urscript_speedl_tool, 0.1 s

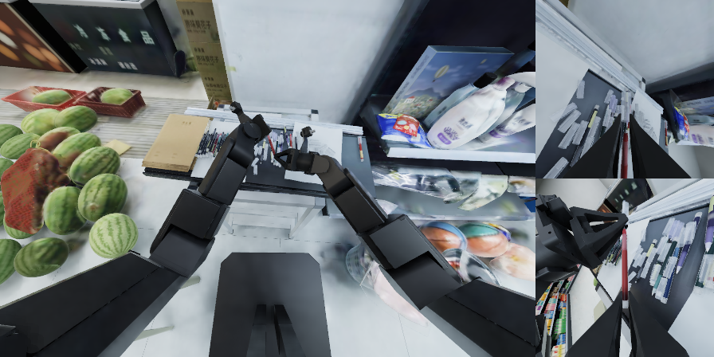R 39 452 335, -77 41 49, 61 69 38, 8. L -9 424 447, 37 50 78, 72 -69 10, 11. Base. Camera 531, 1 88 48, 100 -1 0

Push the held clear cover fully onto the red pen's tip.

speedl(in_tool([0.000, 0.000, 0.000, 0.00, 0.00, 0.00]), a=5) # right
rq_move(247) # right
speedl(in_tool([-0.052, -0.010, -0.029, 0.00, 0.00, 0.00]), a=5) # left
rq_move(238) # left
set_base([0.000, 0.000, 0.00])
